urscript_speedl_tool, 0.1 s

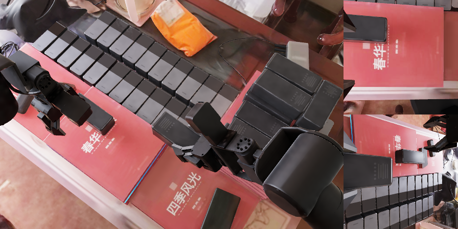R 32 735 242, -55 71 43, 61 0 79, 54. L -256 799 313, 14 99 -10, -57 0 -82, 69. Camera 994, 0 92 38, 100 0 0

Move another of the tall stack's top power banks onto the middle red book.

speedl(in_tool([0.003, -0.129, 0.234, 0.05, 0.01, -0.10]), a=5) # right
rq_move(223) # right
speedl(in_tool([0.000, 0.000, 0.000, 0.00, 0.00, 0.00]), a=5) # left
rq_move(91) # left
